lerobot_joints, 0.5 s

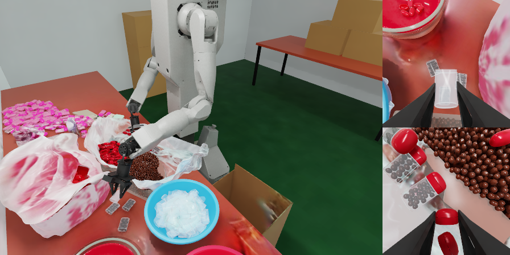R joints 3 -29 44 90 15 -28 37, 344 -30 23, 13 48 -87, 97 -24 1, 39. L joints 8 16 4 -75 46 43 -36, 627 459 140, 48 30 -83, 55 -83 2, 36. Torso joints -100. Base. Camera 723 1207 967, -45 -69 -56, -84 55 0
{"right_j1.pos": 2.5, "right_j2.pos": -29.1, "right_j3.pos": 44.1, "right_j4.pos": 90.2, "right_j5.pos": 15.4, "right_j6.pos": -28.4, "right_j7.pos": 37.1, "right_grip.pos": 43, "left_j1.pos": 8.2, "left_j2.pos": 16.3, "left_j3.pos": 3.9, "left_j4.pos": -74.8, "left_j5.pos": 45.8, "left_j6.pos": 43.1, "left_j7.pos": -35.8, "left_grip.pos": 40, "t1.pos": -100.0, "forward.pos": 0.0, "left.pos": 0.0, "turn_left.pos": 0.0}

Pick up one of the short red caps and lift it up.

{"right_j1.pos": 2.6, "right_j2.pos": -29.1, "right_j3.pos": 44.1, "right_j4.pos": 90.2, "right_j5.pos": 15.4, "right_j6.pos": -28.3, "right_j7.pos": 37.1, "right_grip.pos": 33, "left_j1.pos": 19.5, "left_j2.pos": 18.0, "left_j3.pos": -3.7, "left_j4.pos": -47.0, "left_j5.pos": 41.6, "left_j6.pos": 29.0, "left_j7.pos": -24.0, "left_grip.pos": 28, "t1.pos": -100.0, "forward.pos": 0.0, "left.pos": 0.0, "turn_left.pos": -0.1}
